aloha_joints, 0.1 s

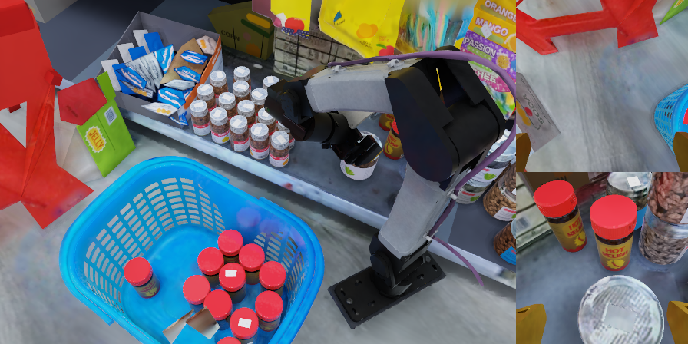R joints 9 94 56 -62 55 107, 258 -404 122, 3 -83 -56, -100 0 -6, 77. L joints 12 77 99 -82 6 12, 279 349 323, 50 -1 -87, -3 -100 -1, 93. Camera -119 20 735, 51 -26 -82, -45 -89 0
[0.202, 1.340, 1.720, -1.439, 0.109, 0.205, 1.00, 0.165, 1.643, 0.975, -1.083, 0.967, 1.860, 0.83]

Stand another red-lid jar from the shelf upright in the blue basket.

[0.202, 1.340, 1.720, -1.439, 0.109, 0.205, 1.00, 0.078, 1.670, 1.020, -1.085, 0.993, 1.775, 0.84]
